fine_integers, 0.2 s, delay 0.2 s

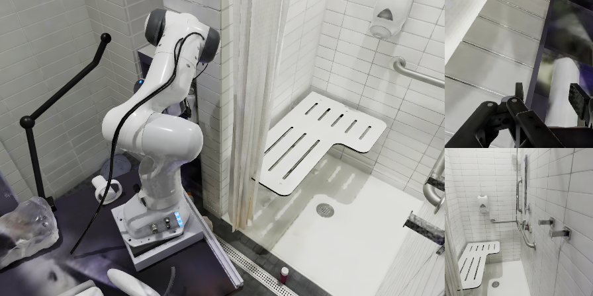R 319 558 336, 60 19 -78, -57 79 -24, 51. Camera -172 -637 1370, 36 62 -70, 86 -50 0
31857,55813,33594,-8517,23169,-417,5054

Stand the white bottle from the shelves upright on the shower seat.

33682,62973,32505,-5747,22908,804,5077
